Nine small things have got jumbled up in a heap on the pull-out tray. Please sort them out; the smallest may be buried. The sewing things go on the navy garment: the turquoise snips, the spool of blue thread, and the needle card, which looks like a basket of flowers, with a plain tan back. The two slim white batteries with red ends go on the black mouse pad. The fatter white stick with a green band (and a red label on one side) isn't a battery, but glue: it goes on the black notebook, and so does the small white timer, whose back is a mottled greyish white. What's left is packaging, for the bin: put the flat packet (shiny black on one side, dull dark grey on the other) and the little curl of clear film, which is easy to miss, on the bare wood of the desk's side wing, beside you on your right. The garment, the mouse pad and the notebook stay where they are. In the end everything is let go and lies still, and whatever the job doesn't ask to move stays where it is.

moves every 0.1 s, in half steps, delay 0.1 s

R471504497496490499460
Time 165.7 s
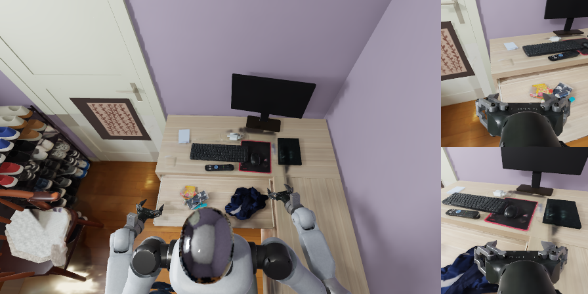C556 R573805388479557579597504524102e607758240 L405801364521557580596502473102e402756215

R444510495491480498460
R428508496491474496460e564446555
R428510496491474496461e570432566
R427514492491472494473
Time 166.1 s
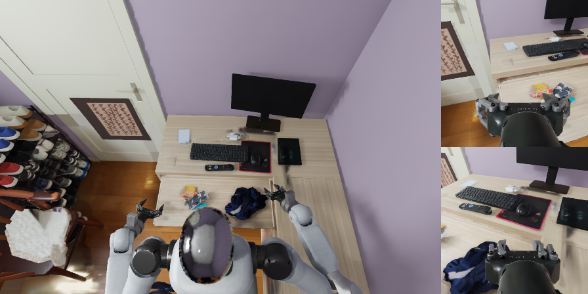C556 R563807387469561573593504536055e614753247 L405801364521557580596502473102e402756215

R427512494491474494486
R427510494491474494500e547448587
R426508496493474493500e542448592
R432512495492472491500
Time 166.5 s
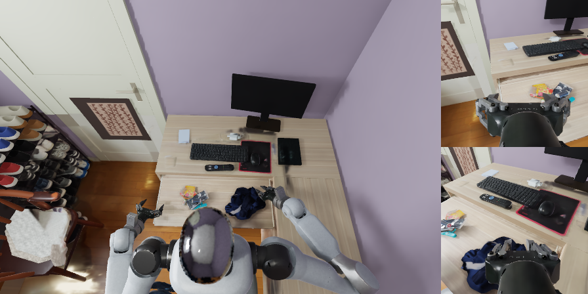C556 R547809385459567562585503552035e623745262 L405801364521557580596502473102e402756215

R430512495493474493500
R429508500495476493500
R424506498495474495500e507492590
R429506500495474493500
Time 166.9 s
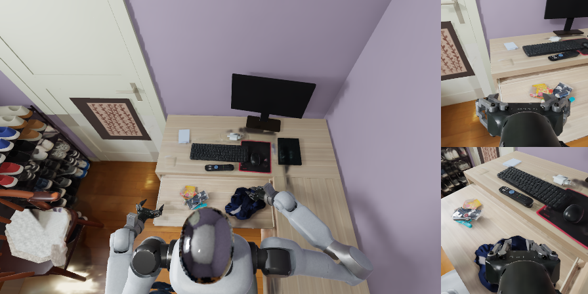C556 R530812383451573547572503569035e625746280 L405801364521557580596502473102e402756215

R437510500494474489500
R435510498494474491500
R435510500496474491500
R433510499496474489500
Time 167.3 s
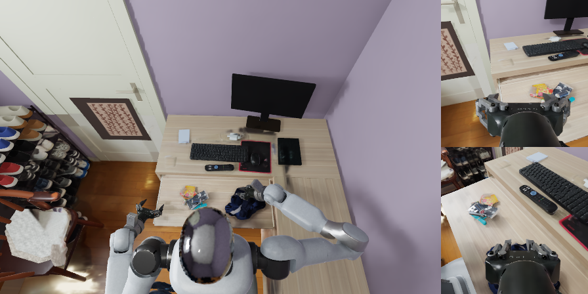C556 R516815382448578535558503581035e624738302 L405801364521557580596502473102e402756215

R431510499496474489500e471450622
R433510501498474488500
R433510501498474488500
R433512499498474488500
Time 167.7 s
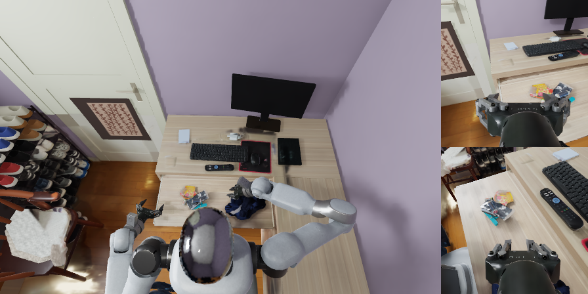C556 R503817381449582524544502590035e619732322 L405801364521557580596502473102e402756215

R433512499498474490500
R432512497498474490500
R433512499498476488500e420456593
R433512499500476488500e413454588
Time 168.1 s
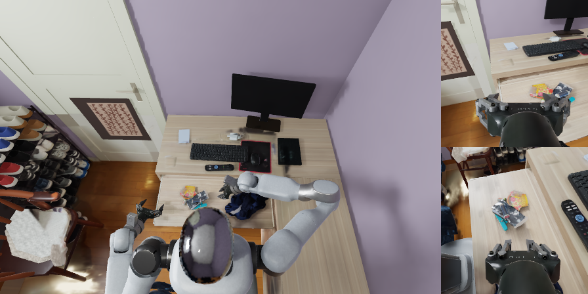C556 R487820379452587511525502597035e603724344 L405801364521557580596502473102e402756215

R433512501500474488500
R433514499500474488500
R431514503502476489500
R460508502501486494500e432462540
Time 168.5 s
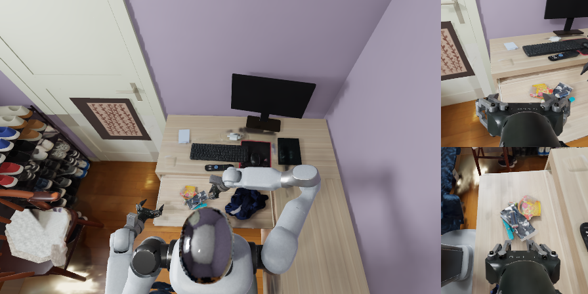C556 R474822378457590503509501600035e588718357 L405801364521557580596502473102e402756215

R468510502501488494500e435456531
R467512506502484491500
R459512500501484494500
R476508505501492496500
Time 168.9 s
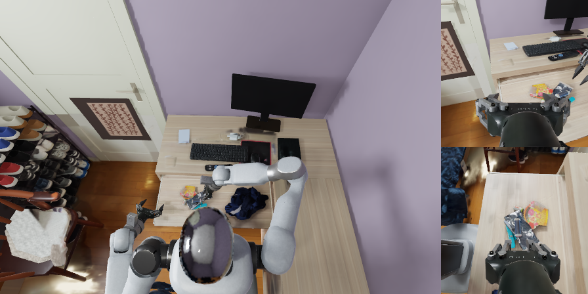C556 R465825377461592498497501600035e573712364 L405801364521557580596502473102e402756215

R484510503502496498500e454462513
R486514503502496498500e449458512
R491514506503496495500
R491512504
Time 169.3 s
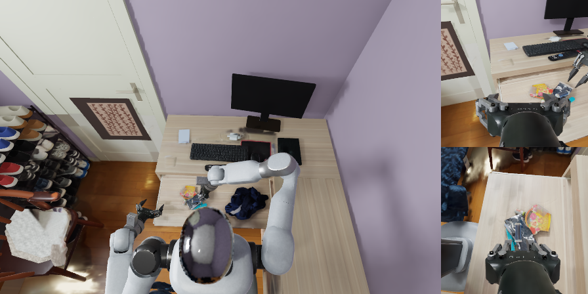C556 R462827377463593498494500600035e564708366 L405801364521557580596502473102e402756215

R490512502500498498500
R490512500e469484506
R490512500500496500500e466480505
R493510505
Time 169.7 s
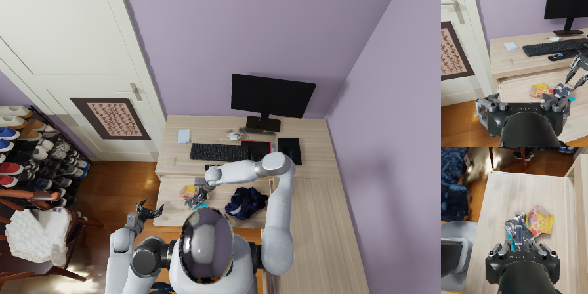C556 R460829377463593497492501600035e561707367 L405801364521557580596502473102e402756215

R499506504
hold
hold
hold
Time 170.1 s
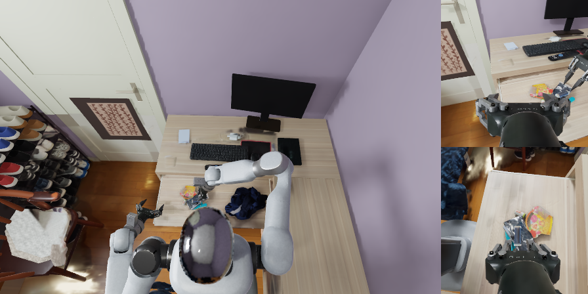C556 R459830377463593497492500600035e557707368 L405801364521557580596502473102e402756215

R493520497502500498500
R487540496502502498500
R484548493
R487544496
R490530500
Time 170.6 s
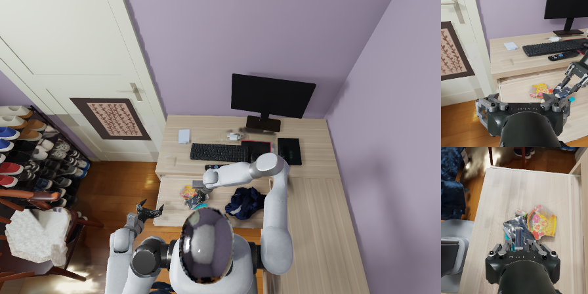C556 R457837376464593498492500600035e555711368 L405801364521557580596502473102e402756215

R492522502
R494516503
R496512501
R498506500500502500465
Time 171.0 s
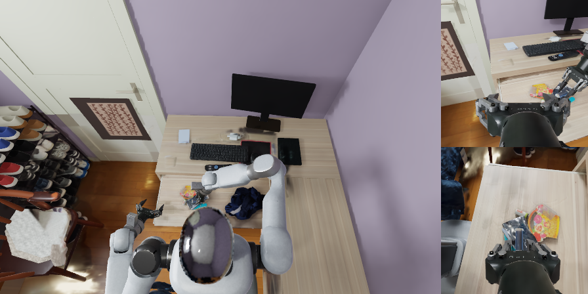C556 R455841376464593498492500600035e552715369 L405801364521557580596502473102e402756215

R498502500500502500465
R500502500500500500477
R500500500500500500481
R500500500500500500481
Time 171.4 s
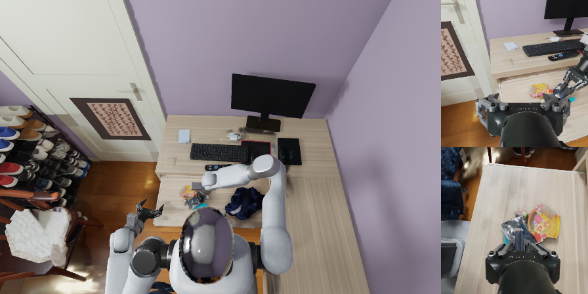C556 R455842376464593498493499600019e552715369 L405801364521557580596502473102e402756215

R500500500500500500481
R500488500
R500476500
R498456500
R500444502
R498462502
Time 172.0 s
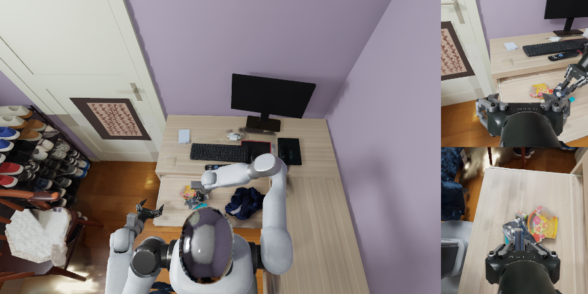C556 R455836376464593498493500600019e553712369 L405801364521557580596502473102e402756215

R500486502
hold
hold
hold
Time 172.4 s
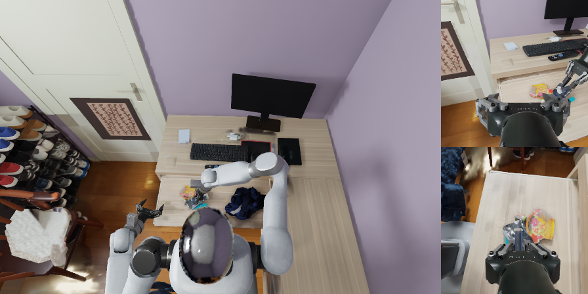C556 R455833376464593498493499600019e556709368 L405801364521557580596502473102e402756215

hold
R523490504498502500490
R547482509
R563486518500504500490
R564494516502506500490
R566500514
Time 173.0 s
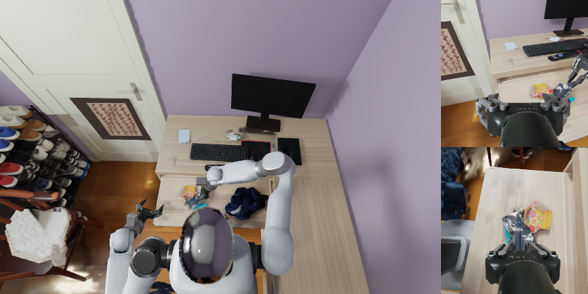C556 R466831379464593498496500600019e563706366 L405801364521557580596502473102e402756215

R565500512500504500490
R566500514500506500490
R566502514
R566502514500504500490e537476483
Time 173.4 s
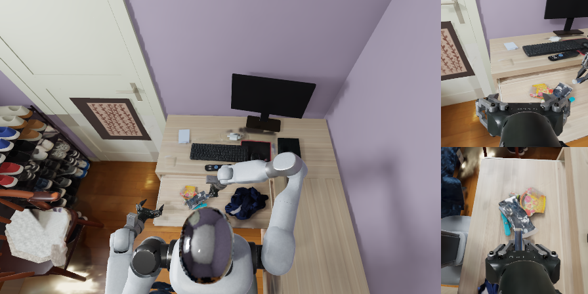C556 R479831382464593500499500600019e573703363 L405801364521557580596502473102e402756215

R568502515500506500490e535476483
R568502515500506500490
R568504515500506500490
R566502516
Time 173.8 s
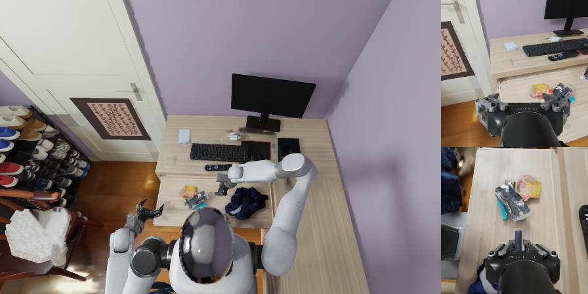C556 R493831385464593501503500600019e581700359 L405801364521557580596502473102e402756215

R566502516500504500490
R566502516502506500490
R568502515502506500490
R566502514500506500490
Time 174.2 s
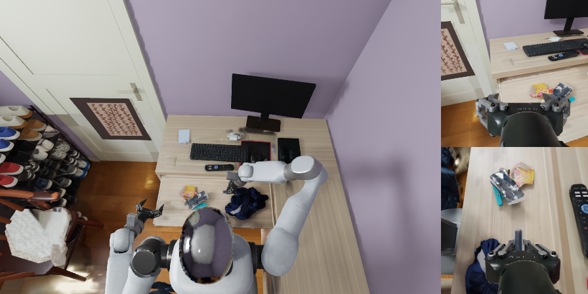C556 R505832387464593502506500600019e588698355 L405801364521557580596502473102e402756215

R566504516
R569508519500506500490
R569512519500506500490
R541508512e525512483
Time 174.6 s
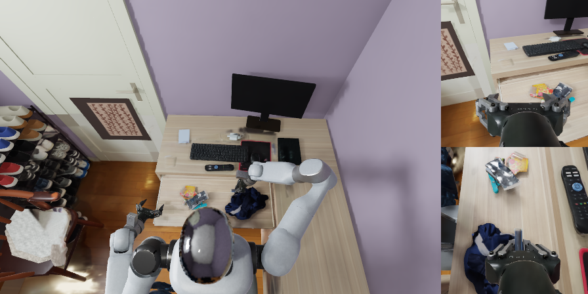C556 R518833389463593503509501600019e594698351 L405801364521557580596502473102e402756215

R533514512502504500490e522518488
R530522508
R536524509500504500490
R522514506
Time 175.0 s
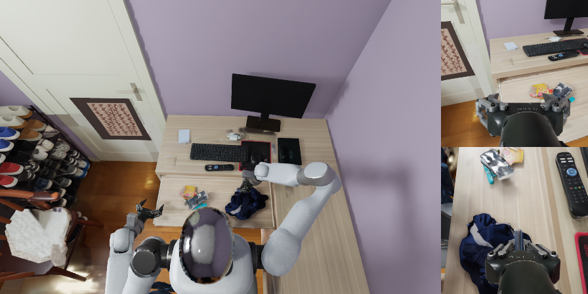C556 R525836391463593504511500599019e598700348 L405801364521557580596502473102e402756215

R509516504
R504522501
R504524501
R504520501
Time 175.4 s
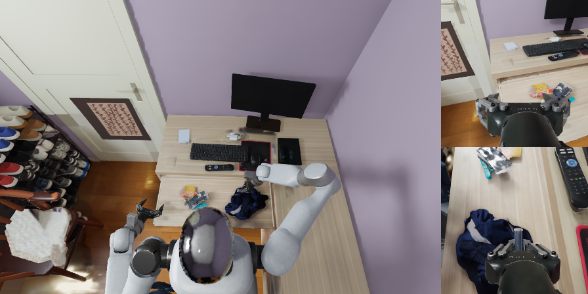C556 R527840392463593504512500599019e599702349 L405801364521557580596502473102e402756215

R503516504
R503516504
R503516504
R504514501
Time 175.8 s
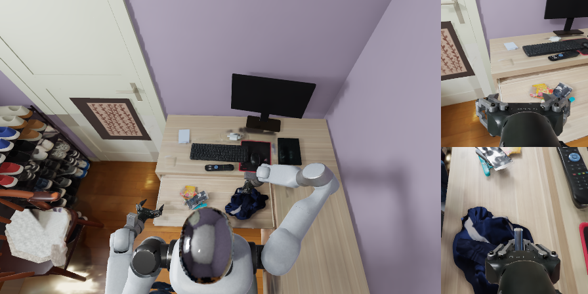C556 R528843392463593504512500599019e598704349 L405801364521557580596502473102e402756215

R502508502502500498514e506512497
R500504502502500498514e506508497
R496500501500500502512
hold
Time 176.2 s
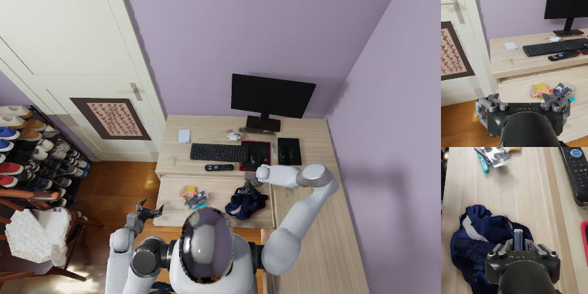C556 R528844392464593505512500599030e599706349 L405801364521557580596502473102e402756215

hold
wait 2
R496472501
R492442500
R469434498500492500540
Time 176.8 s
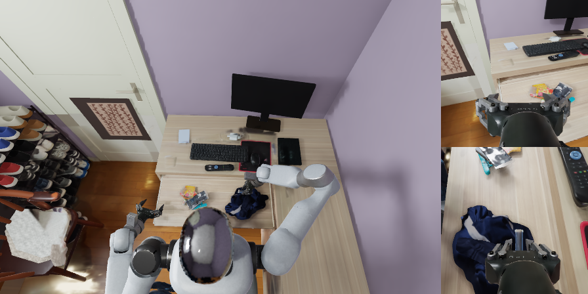C556 R528841392464593504512500599032e599704349 L405801364521557580596502473102e402756215

R450446495500482500540
R433466493500478500534e475492519
R429478493502478500515e470504524
R424490488500478502506
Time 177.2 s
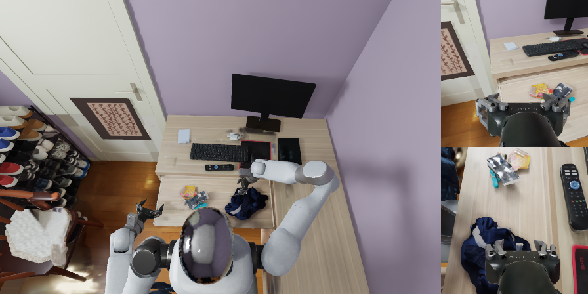C556 R518831391464593501501500600074e596700350 L405801364521557580596502473102e402756215

R424494488498478500500
R425498492500480500500
R426498494500478500500
R427498492500478500500
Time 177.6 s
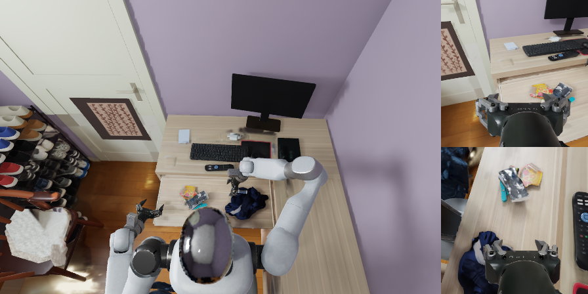C556 R503830389464593495486500599077e586701357 L405801364521557580596502473102e402756215

R426498494500478500500e454520527
R427498492500478500500e456526525
R425498492500480502500
R426498494500480502500
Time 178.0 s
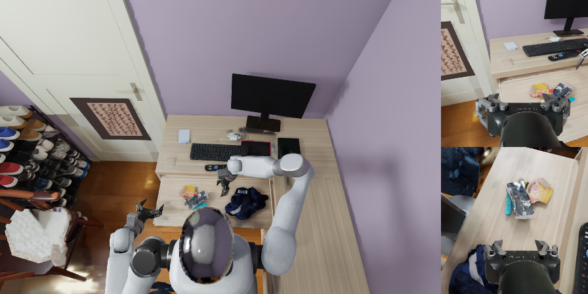C556 R489830387465593489470500595077e576704362 L405801364521557580596502473102e402756215

R427500494500480500500
R456500496500488500500e472524512
R461502497500490500500e483532507
R458506496500490500500
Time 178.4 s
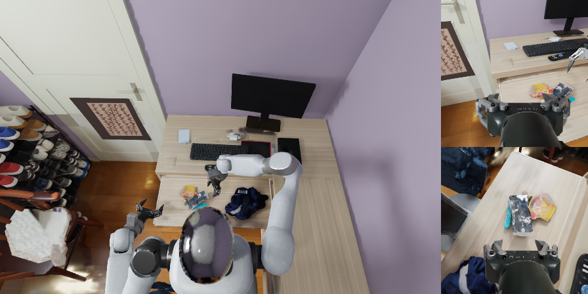C556 R477830386467593485459500591077e567707366 L405801364521557580596502473102e402756215

R452504493500488500500
R471502496500492500500
R482508500500494500500e496530503
R483512497e500538502
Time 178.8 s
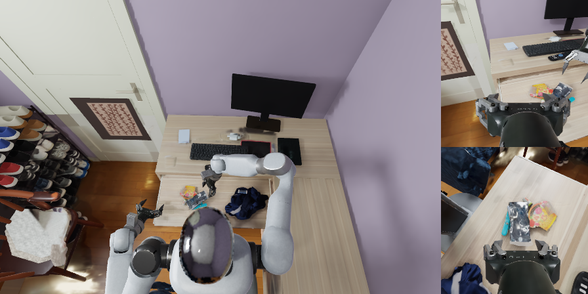C556 R470831386469593483452500588077e562711367 L405801364521557580596502473102e402756215

R480512494
R485510497500498500500
R487510498
R487510496500496500500e498530500
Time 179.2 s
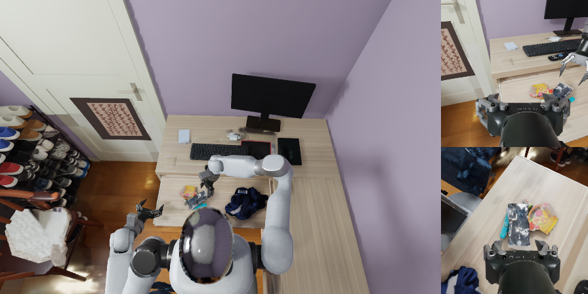C556 R467833385468593482452500588077e561716367 L405801364521557580596502473102e402756215

R487510496e502534498
R485506495
R494502499
hold
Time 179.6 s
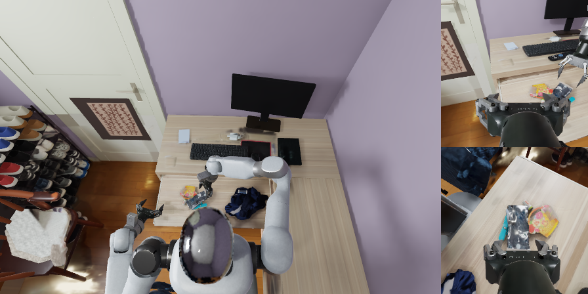C556 R465834384468593482451500587077e560721367 L405801364521557580596502473102e402756215

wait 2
R495520497
R491540494
R489548488
R490542490500498500500e497552494
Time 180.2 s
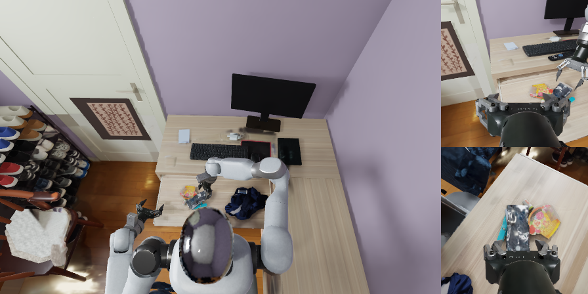C556 R464839384469593482451500587077e559723367 L405801364521557580596502473102e402756215

R491530494e503548493
R488522492
R496514499
R496510499
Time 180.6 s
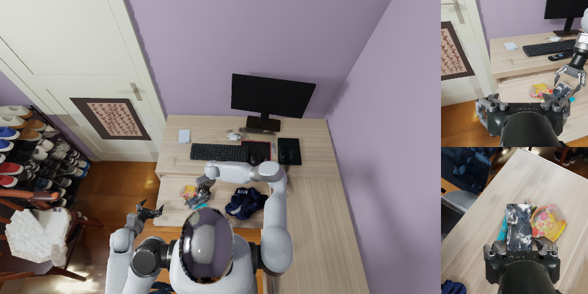C556 R462845382469593482450500586077e558731367 L405801364521557580596502473102e402756215

R498504498500500500491e507520495
R498500498500500500491e511522494
R498496498498502502485
R500496500500500502489
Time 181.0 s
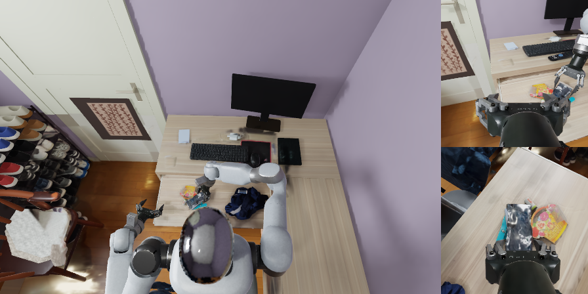C556 R462845382469593482450500587067e558734366 L405801364521557580596502473102e402756215

R502498498500500500460
R500500498500500500460
R500500500500500500460
R500500500500500500460
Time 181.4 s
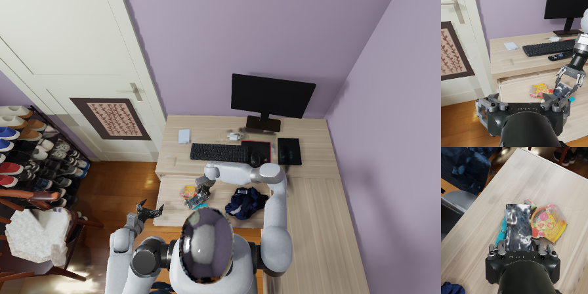C556 R462845382469593482450500587061e559734366 L405801364521557580596502473102e402756215

R500500500500500500460
R500484500
R500468500
R500444502e520486498
